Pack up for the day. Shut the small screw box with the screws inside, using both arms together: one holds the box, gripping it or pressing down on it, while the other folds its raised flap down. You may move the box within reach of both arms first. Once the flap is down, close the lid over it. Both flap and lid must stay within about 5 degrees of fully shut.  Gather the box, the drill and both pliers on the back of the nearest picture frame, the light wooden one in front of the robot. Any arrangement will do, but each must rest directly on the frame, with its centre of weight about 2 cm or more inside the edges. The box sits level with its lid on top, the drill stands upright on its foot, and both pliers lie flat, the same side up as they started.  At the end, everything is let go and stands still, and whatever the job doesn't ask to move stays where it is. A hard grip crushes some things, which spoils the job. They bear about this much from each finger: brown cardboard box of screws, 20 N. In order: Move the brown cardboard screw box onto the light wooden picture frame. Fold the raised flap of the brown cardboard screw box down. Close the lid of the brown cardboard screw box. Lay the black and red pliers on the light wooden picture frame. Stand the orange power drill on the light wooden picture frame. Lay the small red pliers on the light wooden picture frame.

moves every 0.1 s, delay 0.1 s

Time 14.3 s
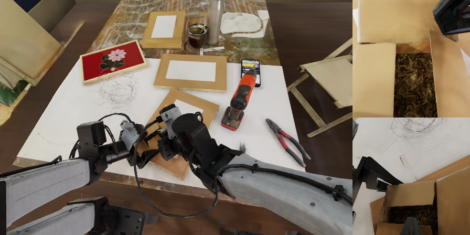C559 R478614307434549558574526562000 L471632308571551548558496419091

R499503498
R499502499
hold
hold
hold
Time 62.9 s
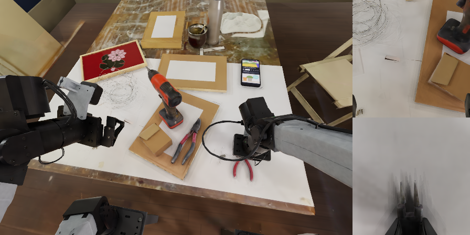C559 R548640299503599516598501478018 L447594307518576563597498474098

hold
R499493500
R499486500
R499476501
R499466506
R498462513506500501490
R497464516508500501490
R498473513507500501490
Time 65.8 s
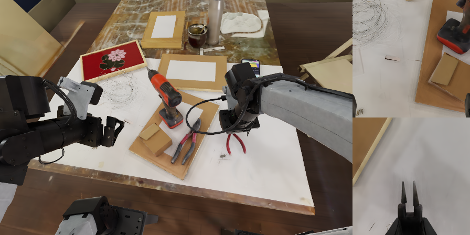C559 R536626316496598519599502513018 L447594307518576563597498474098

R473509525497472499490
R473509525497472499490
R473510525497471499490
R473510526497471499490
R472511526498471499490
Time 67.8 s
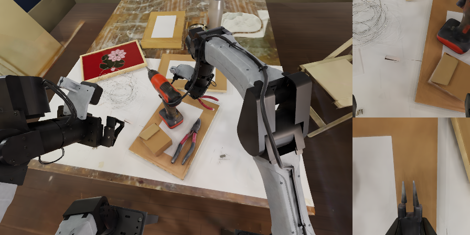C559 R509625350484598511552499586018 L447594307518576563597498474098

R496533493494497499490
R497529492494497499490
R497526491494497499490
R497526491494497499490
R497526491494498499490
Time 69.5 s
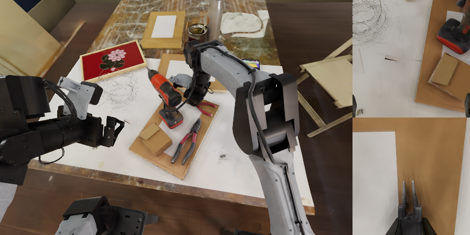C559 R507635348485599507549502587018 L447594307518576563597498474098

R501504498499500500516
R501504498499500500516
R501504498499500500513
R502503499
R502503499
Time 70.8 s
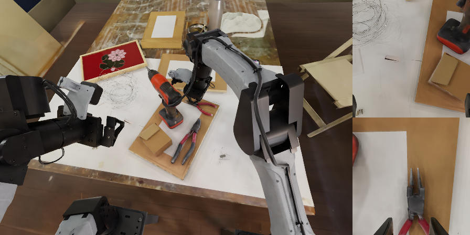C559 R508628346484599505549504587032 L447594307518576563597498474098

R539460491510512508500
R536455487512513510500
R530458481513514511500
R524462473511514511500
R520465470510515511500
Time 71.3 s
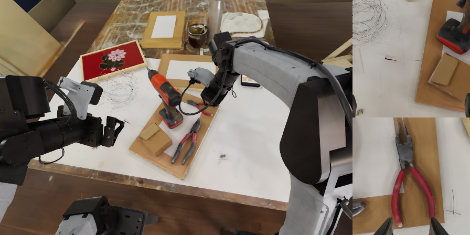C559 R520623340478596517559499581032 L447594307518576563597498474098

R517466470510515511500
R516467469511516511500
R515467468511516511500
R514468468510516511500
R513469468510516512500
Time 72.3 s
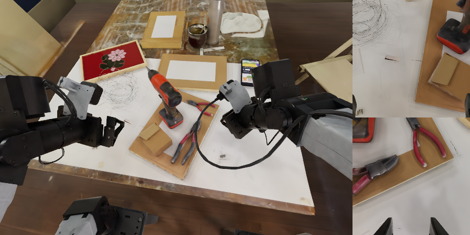C559 R530609312469583547582499558032 L447594307518576563597498474098

R508480489506509506500
R506483494505507505500
R506485496504507504500
R506487496504506504500
R506486495504506504500
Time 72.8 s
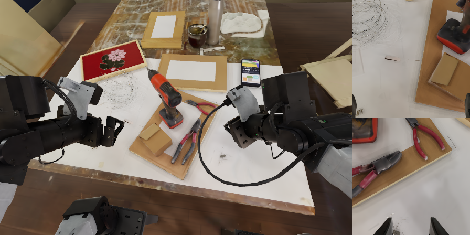C559 R531606307468579552585501552032 L447594307518576563597498474098

R506485495505506504500
R506485495505506503500
R506486495505506503500
R505487498504505503500
R505488501503505502500
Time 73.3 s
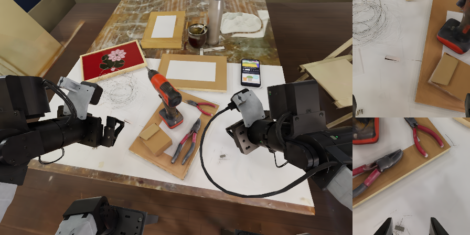C559 R532605304467577555587502549032 L447594307518576563597498474098

R505489502503504501500
R505490503503503501500
R505490503503503501500
R505490502503503501500
R504490502502503501500
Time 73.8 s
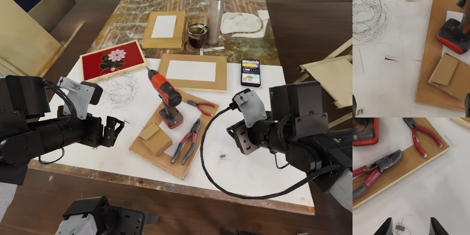C559 R532604304468576556588502548032 L447594307518576563597498474098

R502493502
R502495502
R502496502
R501496502
R500496502
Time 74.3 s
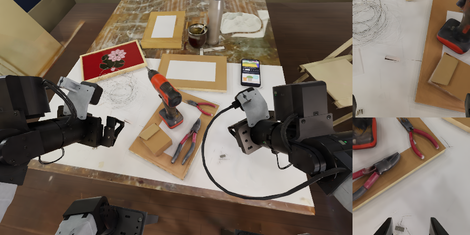C559 R533603304468575557589503546032 L447594307518576563597498474098

R500496502
R500497501
hold
hold
hold
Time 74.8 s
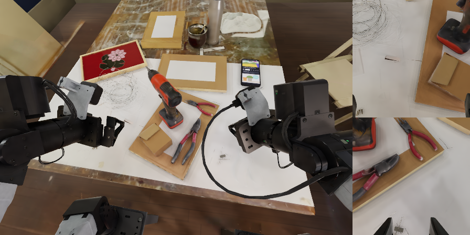C559 R533602304468575558589502545032 L447594307518576563597498474098

hold
hold
hold
hold
hold
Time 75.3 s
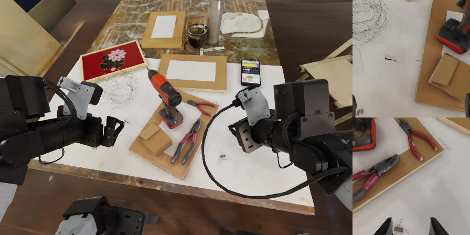C559 R533602304468575558589502545032 L447594307518576563597498474098

hold
hold
hold
hold
hold
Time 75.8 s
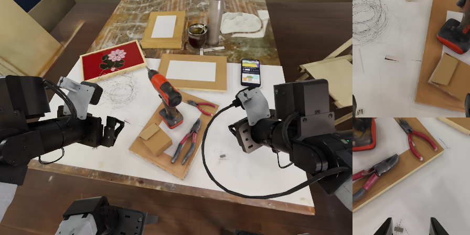C559 R533602304468575558589502545032 L447594307518576563597498474098

done
